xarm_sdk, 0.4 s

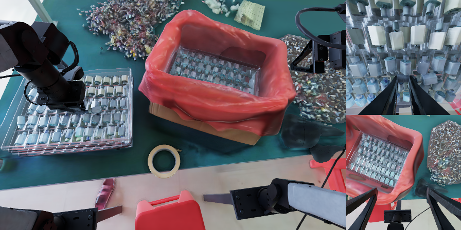R 276 -354 302, 47 -1 -88, -1 -100 0, 98. L 316 250 109, 1 -2 -100, -1 -100 2, 25. Camera 50 16 550, 44 -11 -89, -11 -99 6
right.set_servo_cartesian([276.0, -354.4, 301.6, 179.8, -28.1, -0.5])
right.set_gripper_position(850)
left.set_servo_cartesian([315.7, 250.4, 109.4, 178.8, -0.6, -0.7])
left.set_gripper_position(215)

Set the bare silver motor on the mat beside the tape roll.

right.set_servo_cartesian([276.1, -354.5, 301.7, 179.8, -28.1, -0.5])
left.set_servo_cartesian([290.7, 228.4, 160.4, 180.7, -2.1, -8.7])
left.set_gripper_position(180)
